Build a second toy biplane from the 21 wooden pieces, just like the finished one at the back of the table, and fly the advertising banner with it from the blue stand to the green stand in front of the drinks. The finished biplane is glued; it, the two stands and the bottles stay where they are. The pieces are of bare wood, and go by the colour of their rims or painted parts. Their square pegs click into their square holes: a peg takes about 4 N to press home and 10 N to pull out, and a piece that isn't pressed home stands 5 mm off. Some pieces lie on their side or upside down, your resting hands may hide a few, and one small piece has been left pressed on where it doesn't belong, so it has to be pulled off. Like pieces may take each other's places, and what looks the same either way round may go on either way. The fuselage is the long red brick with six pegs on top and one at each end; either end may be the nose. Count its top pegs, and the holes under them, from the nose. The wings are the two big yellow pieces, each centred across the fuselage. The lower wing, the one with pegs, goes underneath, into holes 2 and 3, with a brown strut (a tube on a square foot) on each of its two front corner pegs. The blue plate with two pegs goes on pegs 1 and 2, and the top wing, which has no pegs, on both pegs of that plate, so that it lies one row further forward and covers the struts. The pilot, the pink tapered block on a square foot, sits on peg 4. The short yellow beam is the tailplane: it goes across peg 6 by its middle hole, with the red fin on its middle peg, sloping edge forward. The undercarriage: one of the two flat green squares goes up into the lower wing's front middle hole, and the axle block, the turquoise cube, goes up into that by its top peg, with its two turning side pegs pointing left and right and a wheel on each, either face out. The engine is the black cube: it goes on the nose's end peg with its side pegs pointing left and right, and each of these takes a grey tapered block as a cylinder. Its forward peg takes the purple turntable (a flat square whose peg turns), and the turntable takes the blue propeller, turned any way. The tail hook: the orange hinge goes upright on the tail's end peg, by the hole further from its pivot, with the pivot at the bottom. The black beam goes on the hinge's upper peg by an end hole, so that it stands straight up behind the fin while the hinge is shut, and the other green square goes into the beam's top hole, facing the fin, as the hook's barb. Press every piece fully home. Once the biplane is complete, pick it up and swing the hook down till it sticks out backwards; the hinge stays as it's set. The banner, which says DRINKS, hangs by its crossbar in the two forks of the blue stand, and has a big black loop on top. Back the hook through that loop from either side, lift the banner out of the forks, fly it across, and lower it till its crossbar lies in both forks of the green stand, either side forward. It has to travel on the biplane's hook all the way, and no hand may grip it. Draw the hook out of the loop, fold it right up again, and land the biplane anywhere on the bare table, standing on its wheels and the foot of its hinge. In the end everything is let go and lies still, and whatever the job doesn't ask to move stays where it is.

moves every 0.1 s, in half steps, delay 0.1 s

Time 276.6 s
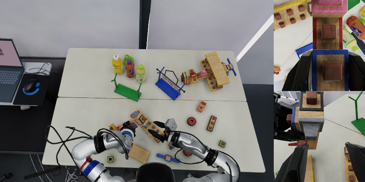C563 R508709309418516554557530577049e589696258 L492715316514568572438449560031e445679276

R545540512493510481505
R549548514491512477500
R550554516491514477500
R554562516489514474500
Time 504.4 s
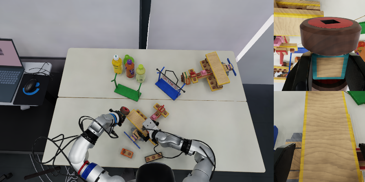C563 R500746319445556562573497568081e570706275 L481724331536579550423494564031e442681272

R500506500502500499467
R502504499502500499480
R502504499501498497486
R502504499501498497486
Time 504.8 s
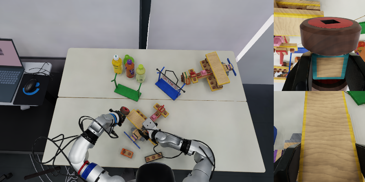C563 R500746320445555562574497568063e570707275 L481724331536579550423494564031e442681272

R502504499501498497486
R502504499
R502504499
R502504499
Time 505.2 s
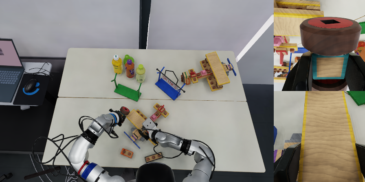C563 R500746320444555562573497568063e570707275 L481724331536579550423494564031e442681272

R502504499
R502504499
R502504499
R502504499
R502504499
R507486496502500499490 L504492488503500501490
R514468492503502501490 L506484475506500501490
R528446485 L511472453502502496490
R535424488 L516466438496506490490
R522432494504500507490 L514476451495506491490
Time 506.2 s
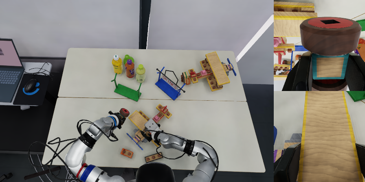C563 R504745317446557562573496568063e573705274 L481722328535578552423492563031e440679269

R523432495501502506490 L519478451492510484490
R533430496498506504490 L521476450491514475490
R537438498498508501490 L518476456491512475490
R539438502495512503490 L529478459491516470490
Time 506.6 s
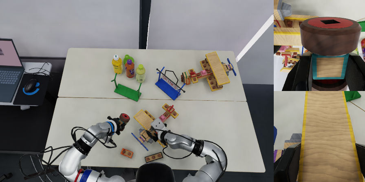C563 R512735316449559562575496566063e580697271 L483716318545576548425502567031e437676262

R543438501489514505490 L532476457491516466490
R539448506490514504490 L524482466491512475490
R542454519496514505490 L525484473491510475490
R548460524499512506490 L527486476490510473490
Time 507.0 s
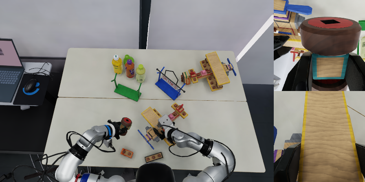C563 R520728315454563562580500560063e585690268 L487713312559569541432516571031e435675257

R567460536504516502490e519480474 L525486475491508470490
R568454538498514508490e516478476 L529486475489508467490
R567450532488510515490 L534486475489508462490
R555456527490510511490 L528490480489506471490
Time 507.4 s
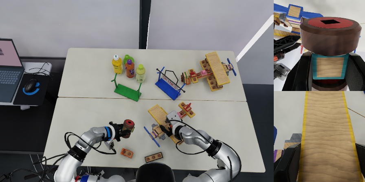C563 R530725319456566561583504555063e587687265 L491710308572560535439531573031e434675255

R547454527484510517490 L528490485490506469490
R538452519475506525490 L531490486488506465490
R543448520471508530490 L534492486486504462490
R542454514470510531490 L536492490489502462490
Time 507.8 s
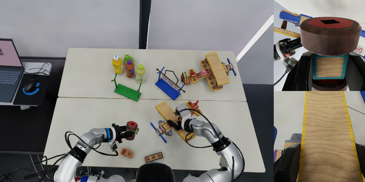C563 R537720321454570555584515552063e588683264 L495709306581550530447543573031e434675254

R529462505470508535490e491498515 L535494492489500462490
R525464506476510538490e491502515 L535496495487500463490
R520460506483512541490 L535496500488500465490
R518458506487514543490 L533496501489500467490
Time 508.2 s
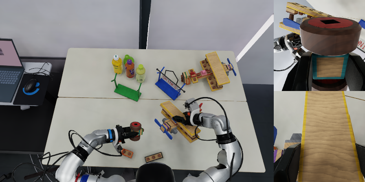C563 R543715322445571544582538542063e586681268 L501707305590534528457557570031e434678256

R509462504491512546490 L529498505490496469490
R504460502495510550490 L528498507490496469490
R498460501501508551490 L528500507490496469490
R495454503505508553490 L526502508489494471490
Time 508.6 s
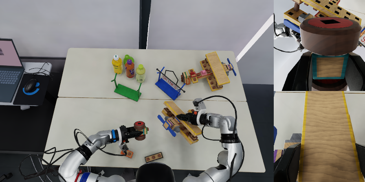C563 R546712322433561542573562529063e587683266 L507707306595517528468568566031e435683259

R490452504510506555490 L524502509490494473490
R487450501510504555490e504536488 L525502510491494475490
R484446501515502554490e502542487 L523504511491494477490
R482438502519502554490 L519506512492492479490
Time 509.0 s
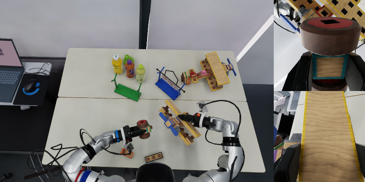C563 R545710321422545544559577524063e588687264 L510707308595505530476574563031e436688262

R487442498522502550490 L519508512490492480490
R482444497523498552490 L519508512492492479490
R478444499528494553490 L522508512493494481490
R484448505533496550490e480554503 L519508512491492482490
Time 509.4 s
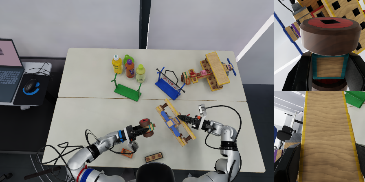C563 R542705320414517547534590529063e588696261 L514708310594494535483579559031e438694264

R487460506535498544490e476558503 L520508509491492482490
R489462505535500542490 L518508510491492482490
R499462506528502527490 L513506506495496489490
R494466501523500521490 L508506502496498493490
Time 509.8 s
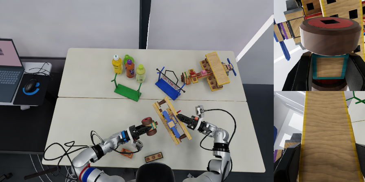C563 R539702321412490547513590542063e584705261 L517709313591486539488582556031e440700266

R492470498518498517490 L508506497497498495490
R486472497516498518490 L512506497496500493490
R483470496516498518490 L514506496496500493490
R483470496518496517490 L512506497496500493490
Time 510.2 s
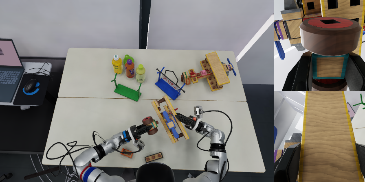C563 R537701321414482547507588547063e582707261 L518709314590484541490583555031e441702266

R491470496516496514490 L509504495
R498472497511498510490e491508505 L506504494
R501474497507498507490e493504504 L505504492
R501472497507498507490 L506502491
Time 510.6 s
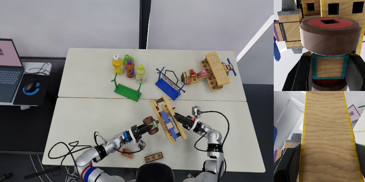C563 R536701321414477546503586550063e581709261 L518710314589482543491584554031e442703267

R503474498509498506490 L506502491
R501476497509498506490 L506500494
R501476497507498507490 L504502495
R499484498505498504490
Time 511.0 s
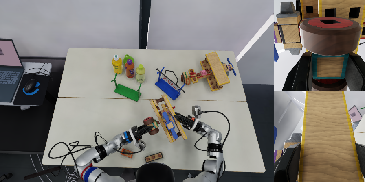C563 R536699321414475545502586552063e580710261 L519710313589482542492584553031e442703267

R499488498
R499494498
hold
hold
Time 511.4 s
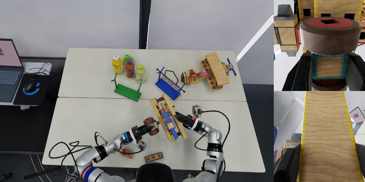C563 R536697320414473544500585553063e580710262 L519710313589482542492584553031e442703267

hold
R503500498
R503502498499500503490
R502502496
R499502498
R497504499
R496502500
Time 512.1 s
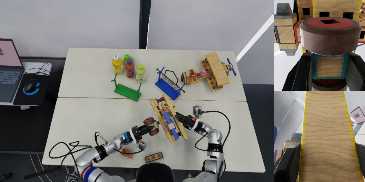C563 R536697320415472544499585553063e580710261 L519710313589482542492584553031e442703267

R497504499
R497504499
R498504501
hold
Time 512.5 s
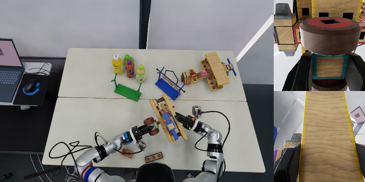C563 R536697320415472544499585553063e580710261 L519710313589482542492584553031e442703267

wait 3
R502504499
R502506499
R500504500
R497502499
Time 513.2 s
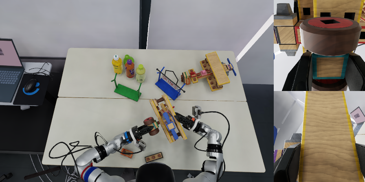C563 R536698320415472544499585553063e580710261 L519710313589482542492584553031e442703267

R496502498
R496502498
R496502498
R494500499
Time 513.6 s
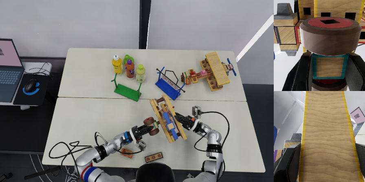C563 R536698320415472545499585553063e580710261 L519710313589482542492584553031e442703267

R494502499
R496502498
R496502498
R496502498
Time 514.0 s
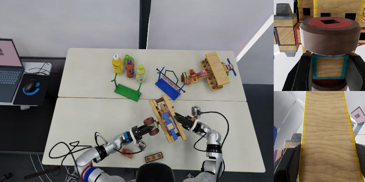C563 R535698320415471544499585553063e580711261 L519710313589482542492584553031e442703267

R496500498
hold
hold
hold
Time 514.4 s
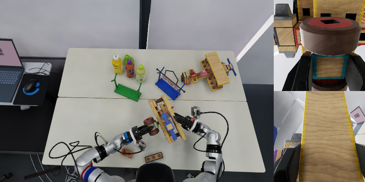C563 R535698319415472544500585553063e580711261 L519710313589482542492584553031e442703267

hold
R495502496 L500496500
R490504495499498498490 L500496500
R486504492 L502494499
R484506493499496498490 L503492501
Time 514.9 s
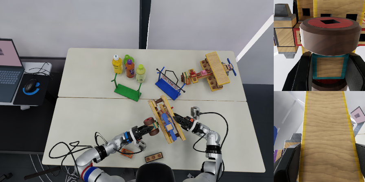C563 R534698319415472544500585553063e580712260 L519710313589482542492584553031e442703267

R482508490497494499490 L504490500
R483508492497494499490 L503492498
R483508492496494498490 L503494498
R486508492496494498490 L502494499
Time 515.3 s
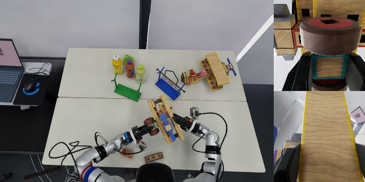C563 R533698319415471544499584554063e579712260 L519710313589483542491584553031e442703267

R486508492496494498490 L503494498
R489508493497494499490 L503494498
R489508493497494499490 L503494498
R489510493496494498490 L503494498
R489510493496494498490 L504494500
R489510493496494498490 L504496500
R489510493496494498490 L503496498
R494508494497496499490 L502498499
R498506497497498499490 L500500500
R498506497
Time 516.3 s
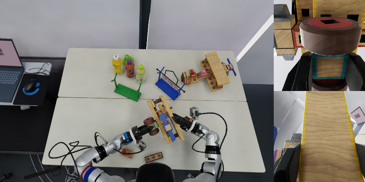C563 R533698319415471544499584554063e579712260 L519710313589483542491584553031e442703267

R502506499 L501502502
R503504501 L499502503
R503504501
R503502501
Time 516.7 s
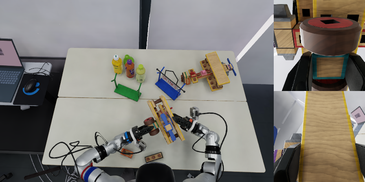C563 R533698319415471544499585553063e579712260 L519710313589482542492584553031e442703267

R506502501
R506502501
R508502502
R508500502
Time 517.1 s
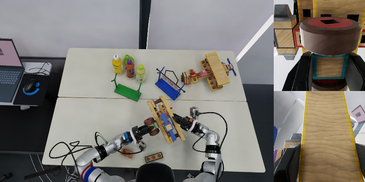C563 R533698319415471543498585552063e579712260 L519710313589482541493584553031e442704267

R509500504
R509500504 L497500502
R512502504 L497502502
R500500500500500500490 L500500500500500500490
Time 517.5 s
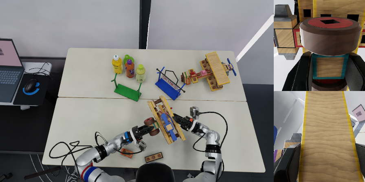C563 R533698319414471543497585552063e579711261 L519710313589482541493584553031e442704267

hold
hold
hold
hold
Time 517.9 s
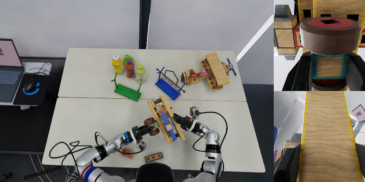C563 R533698319414471543498585552063e579711261 L519710313589482541493584553031e442704267

hold
hold
L500500500500500500519
L500500500500500500519
L502500499500500500514
